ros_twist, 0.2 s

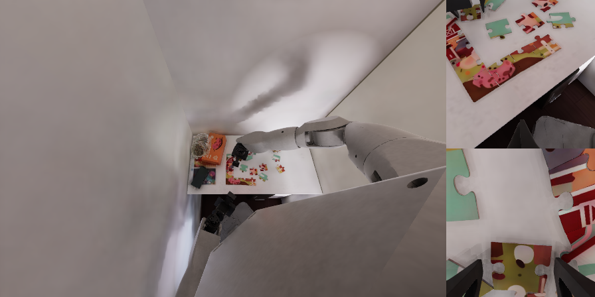R 423 -328 18, -2 -1 -100, 87 49 -2, 57. L 238 -92 136, 20 -75 -63, -97 -25 -1, 0. Base. Head -38 65. Camera 183 7 983, 34 -27 -90, -62 -79 0

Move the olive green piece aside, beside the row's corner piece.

right_twist: {linear: {x: 0.003, y: -0.001, z: -0.001}, angular: {x: 0.00, y: 0.00, z: 0.00}}
right_gripper: {position: 0.056}
left_twist: {linear: {x: 0.000, y: 0.000, z: 0.000}, angular: {x: 0.00, y: 0.00, z: 0.00}}
left_gripper: {position: 0.000}
cmd_vel: {linear: {x: 0.000, y: 0.000}, angular: {z: 0.00}}
head: {pan: 0.00, tilt: 0.00}
